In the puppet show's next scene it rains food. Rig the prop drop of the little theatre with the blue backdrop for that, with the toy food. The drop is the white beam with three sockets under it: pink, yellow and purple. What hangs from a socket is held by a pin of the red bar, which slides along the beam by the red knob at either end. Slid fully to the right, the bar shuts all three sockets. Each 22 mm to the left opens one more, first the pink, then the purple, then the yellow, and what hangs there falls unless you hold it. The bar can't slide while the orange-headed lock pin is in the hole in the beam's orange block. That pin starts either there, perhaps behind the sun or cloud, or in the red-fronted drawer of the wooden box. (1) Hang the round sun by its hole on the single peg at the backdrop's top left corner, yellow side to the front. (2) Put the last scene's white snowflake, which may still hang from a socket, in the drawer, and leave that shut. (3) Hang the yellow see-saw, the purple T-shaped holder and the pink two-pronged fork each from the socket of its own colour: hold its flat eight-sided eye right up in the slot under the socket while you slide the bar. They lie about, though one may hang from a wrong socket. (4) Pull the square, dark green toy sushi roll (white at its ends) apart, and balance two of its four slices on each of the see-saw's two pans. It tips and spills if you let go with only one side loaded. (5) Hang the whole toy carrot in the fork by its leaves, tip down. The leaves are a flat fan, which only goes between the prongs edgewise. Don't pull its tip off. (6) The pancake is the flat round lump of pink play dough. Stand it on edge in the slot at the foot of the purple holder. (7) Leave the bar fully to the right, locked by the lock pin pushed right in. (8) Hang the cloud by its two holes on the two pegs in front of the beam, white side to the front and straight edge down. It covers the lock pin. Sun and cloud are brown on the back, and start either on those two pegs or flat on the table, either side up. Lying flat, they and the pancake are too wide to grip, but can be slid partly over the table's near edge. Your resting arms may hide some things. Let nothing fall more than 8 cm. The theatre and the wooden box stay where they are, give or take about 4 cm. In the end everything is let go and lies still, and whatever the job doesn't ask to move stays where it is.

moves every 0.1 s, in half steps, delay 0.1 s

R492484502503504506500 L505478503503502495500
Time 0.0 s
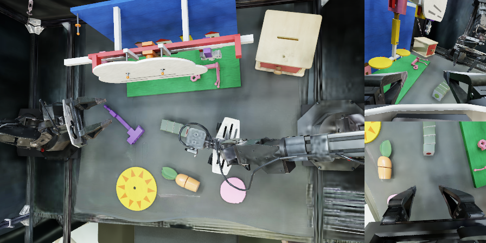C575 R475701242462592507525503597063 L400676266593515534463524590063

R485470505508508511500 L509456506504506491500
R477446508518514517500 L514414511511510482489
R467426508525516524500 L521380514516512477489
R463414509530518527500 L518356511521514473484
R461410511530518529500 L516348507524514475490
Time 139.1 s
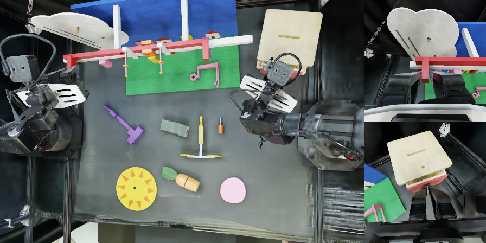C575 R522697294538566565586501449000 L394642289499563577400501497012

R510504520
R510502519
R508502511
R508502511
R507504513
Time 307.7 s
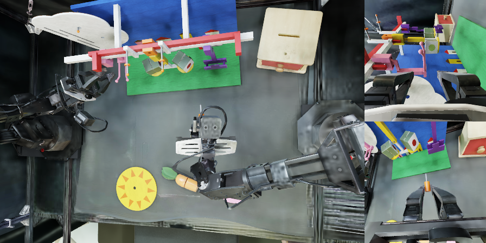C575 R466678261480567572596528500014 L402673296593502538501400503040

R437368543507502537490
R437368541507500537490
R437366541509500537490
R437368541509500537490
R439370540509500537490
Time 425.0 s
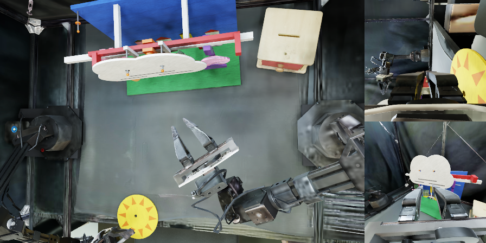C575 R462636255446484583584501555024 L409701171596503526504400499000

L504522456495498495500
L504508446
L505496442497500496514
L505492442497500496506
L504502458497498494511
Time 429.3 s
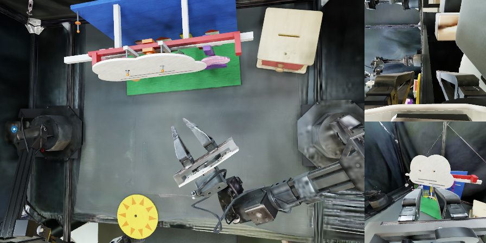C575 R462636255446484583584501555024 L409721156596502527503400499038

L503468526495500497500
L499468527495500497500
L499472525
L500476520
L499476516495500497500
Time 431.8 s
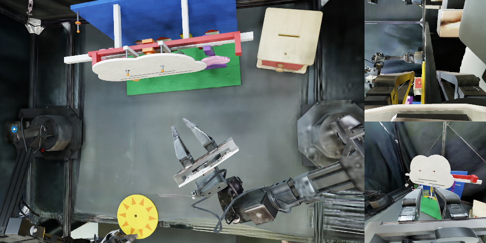C575 R462636255446484583584501555024 L407718164596502526501400501038

hold
hold
L500498502502500500463
L500498500502500500463
L500498500500500500476
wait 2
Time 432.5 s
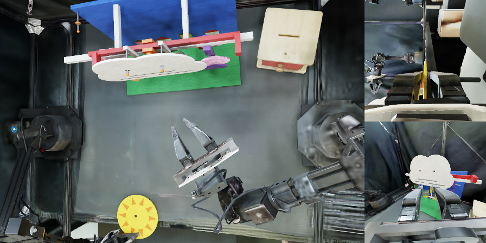C575 R462636255446484583584501555025 L407718164596501526501400501004

hold
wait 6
L500478502
L500456502
L502436508
L501430514
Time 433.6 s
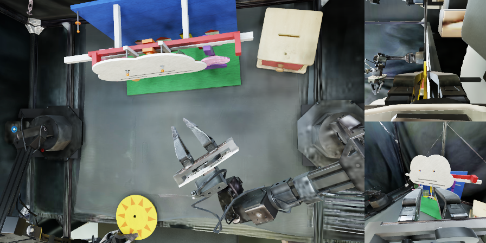C575 R462636255446484583584501555025 L407712164597502526501400501004

L501438526
L503446538
L506444540
L505442538
L503442538
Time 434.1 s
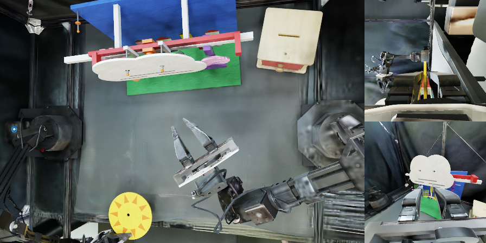C575 R462636255446484583584501555025 L407700170597502526501400502004

L502444542
L501448549502496498497
L502450553499494496497
L500450561494486489497
L497450568486480482497
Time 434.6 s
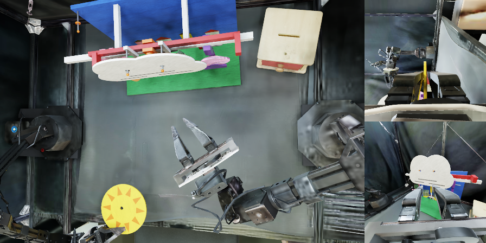C575 R462636255446484583584501555025 L407688180596500528499400504004

L494452574481476477497
L492452577479474476497
L494468554486480482497
L490470555487480484497
L486468564484478481497
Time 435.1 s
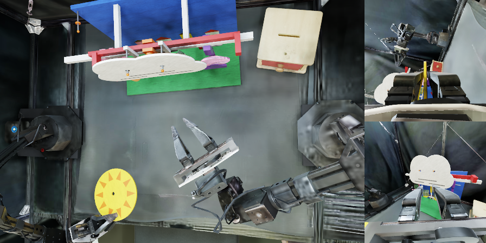C575 R462636255446484583584501555025 L406679192590491542483403516004

L489474557484482483497
L487472561484480483497
L484472566484480481497
L485474558486482482497
L483474562486482482497
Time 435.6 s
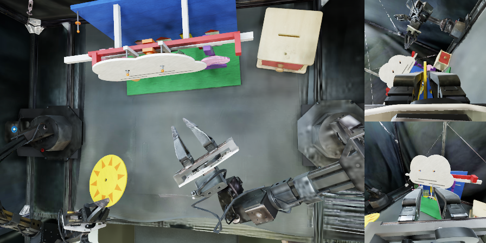C575 R462636255446484583584501555025 L403672205582486555467409526004

L481474569484480481497
L483476560487482484497
L481476563488480482497
L479476569486478480497
L481480561488482482497
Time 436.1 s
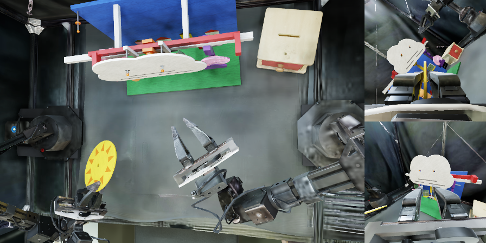C575 R462636255446484583584501555025 L399666218572484567451419533004

L480480563488480482497
L476478568486480480497
L481482559489482484497
L481480559489480484497
L478480565486478480497
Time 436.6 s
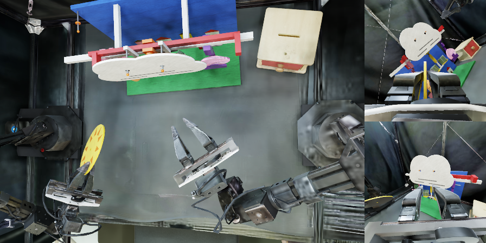C575 R462636255446484583584501555025 L395660232559483579434434535004

L482484554489480484497
R484498503498504498500 L480484557489478484497
R467494506496506499500 L477482561486478482497
R471494508496504499500 L483486548489482486497
R456492517494508499500 L484486546491482487497
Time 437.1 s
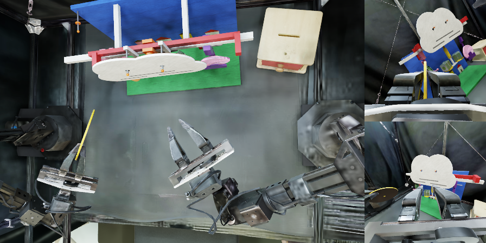C575 R458635255447485583584501554025 L390655246544487589420450532004

R436490518491512498500 L484484544491480485497
R433490521492512500500 L484484546489480486497
R431488523490512500500 L488490535492484489497
R425486525490512500500 L492492524495486493497
R425486525489512498500 L496492519495488495497
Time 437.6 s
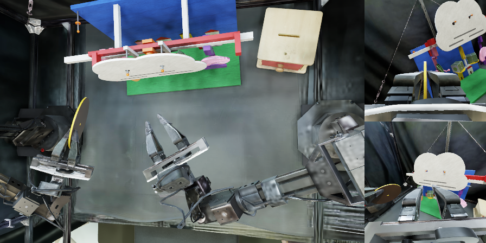C575 R444634258453492588588501547025 L387651254532492594411462527004

R424486527489514498500 L497490517495488493497
R422484527490514500500 L499490516494488491497
R426484528490512500500 L499490515494488491497
R429482532490512502500 L497486525492484489497
R425482533488512502500 L492478534487480484497
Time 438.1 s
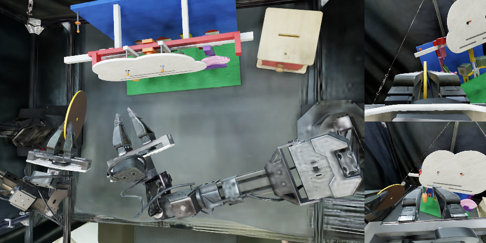C575 R429634262460498592592500540025 L385649259525495597407470523004

R432482529490512502500 L493478536487480484497
R437482531490510502500 L488472543484478483497
R439482532490510502500 L487468549484474479497
R455480529491508504500 L484462554481470475497
R470478526493506505500 L482460556481470473497
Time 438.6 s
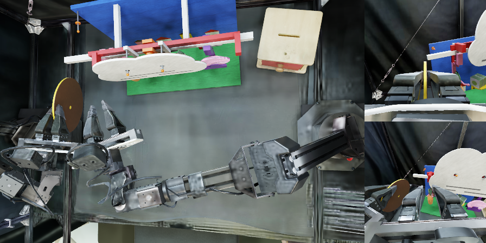C575 R414634267467505594594500533025 L381642269509506599401488509004

R487486517497504505500 L480458555481470473497
R494498509500502500500 L480458555483472475497
R500494508 L477458551483470475497
R503486507 L475456550483470475497
R505478507 L471456548483470475497
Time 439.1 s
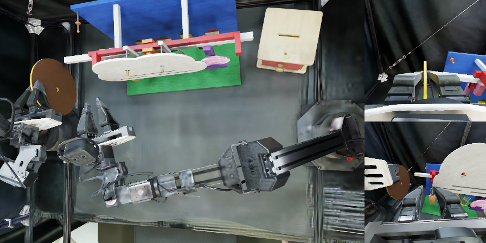C575 R410636268469507595595498531025 L373632284488523596402514484004

R505478507 L468456547485472474497
R505478507 L468460543485472474497
R505478507 L469462541485472474497
R505478507 L472466536487472474497
R505478507 L477470531488474478497
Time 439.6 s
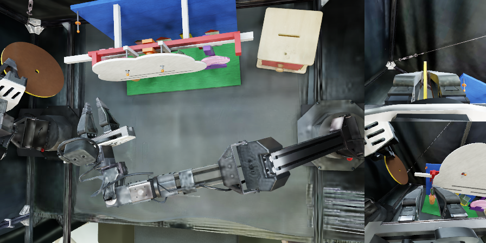C575 R410636269469507595595498531025 L363623294474539588415533460004

R505480507 L490480520491482485497
R505480505 L495486517491484487497
R503484504 L499490515491484487497
R500490502 L499490515491484487497
L504492511494488491497
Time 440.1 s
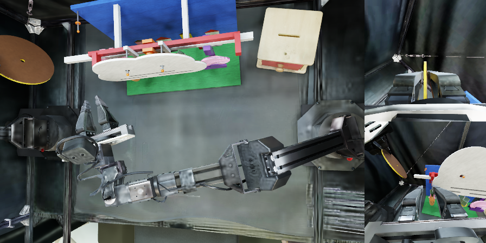C575 R410634269469507595595500531025 L358619297469549582426542447004

L508496511492488491497
L509498513492486489497
L509498513490484488497
L514500511492488491497
L516504511488486488497
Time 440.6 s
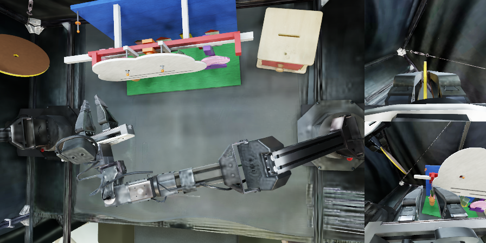C575 R410634270469507595595500531025 L354617299467558574440548436004

L519508513484480483497
L519508513488484488497
L520506510493494497497
L522504508
L524504508497502507497
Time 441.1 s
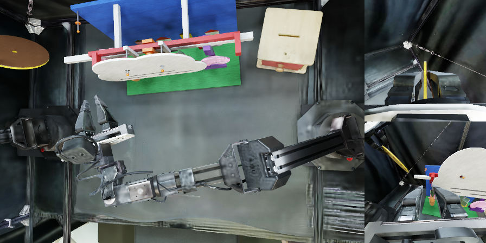C575 R410634270469507595595500531025 L354618300467566568451549428004

L524504508499502506497
L522504508499502506497
L522504508499502506497
L522504506497502507497
L522504506497502507497
L522504506499500506497
L520506508499500506497
L522506508499502506497
L520504508497502507497
L520504506497502507497
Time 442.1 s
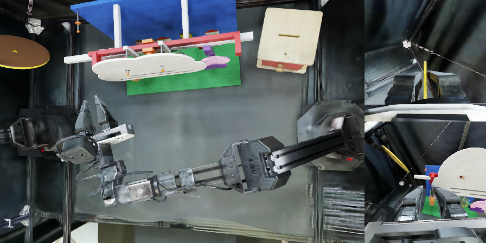C575 R410634270469507595595500531025 L354618300468566568451550428004

L520504506498502509497
L520504506500500508497
L524510510491492496497
L527516513485482485497
L532522516477476478497
L538526517475476474497
L546532516473478475497
L552536516472480473497
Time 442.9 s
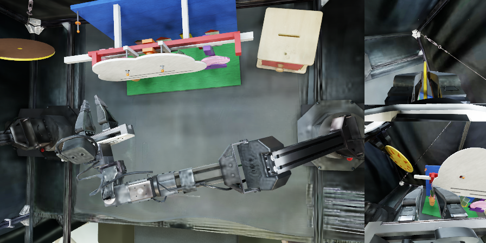C575 R410634270469507595595500531025 L356621301471579554471547416004

L558542517470482473497
L563544519468484473497
L567548518466486474497
L569550517466486472497
L569554517466488472497
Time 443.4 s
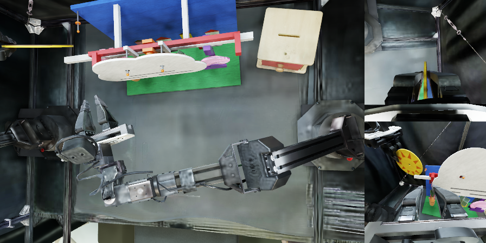C575 R410634270469507595595500531025 L366628302484593532494532405004

L569556517464490472497
L566558516464494472497
L558556515467494476497
L545548514474496483497
L534542518481500487497
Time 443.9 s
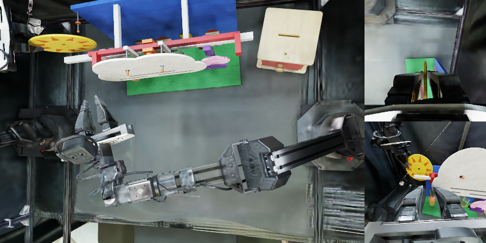C575 R410634270469507595595500531025 L377637304504599510506510401004

L529540523486500490497
L525538526486500492497
L518530519489502496497
L512526520492502500497
L510524520494502501497
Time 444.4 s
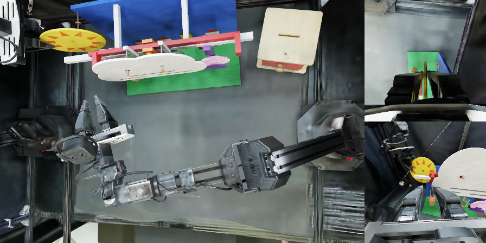C575 R410634270469507595595500531025 L381642306511599504508503400004

L508526523494502501497
L508524523
L507518517
L506510509498504500497
L506508509
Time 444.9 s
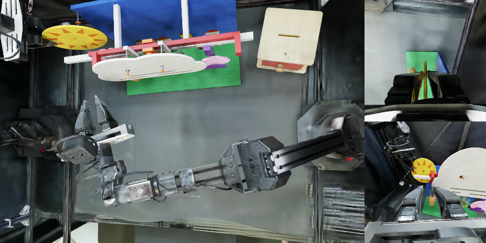C575 R410634270469507595595500531025 L381643308512599504508503400004

L506510509
L507512507
L507510507
L505510507
L505512507
L507512507
L506510509
L507510507
L507510507
L506510509
L507510507
L507510507
L510514512
L513518516
L513520516
L513520514494502501497
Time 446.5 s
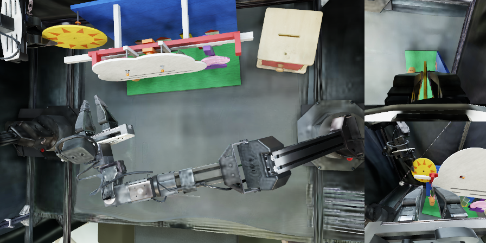C575 R410634270469507595595500531025 L381643309513599505507504400004

L510518512494502501497
L505512505494502501497
L498506500494502503497
L500506500
L503506504
